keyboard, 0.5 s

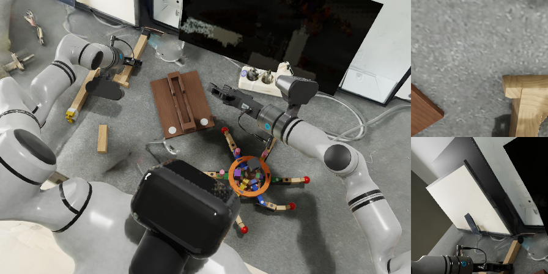R 36 772 434, -65 38 66, 69 67 29, 45. L -228 993 661, 15 84 52, -94 -4 34, 37. Camera 1013, 0 93 38, 100 0 0

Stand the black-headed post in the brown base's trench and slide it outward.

L> d1 f3 w2 x37
